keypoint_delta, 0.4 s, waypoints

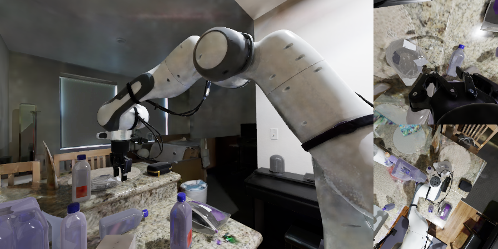R -296 216 662, -8 99 9, 79 12 -60, 60. Camera 406, 0 -1 100, 100 2 0

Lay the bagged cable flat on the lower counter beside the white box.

R430509561477490500480503508
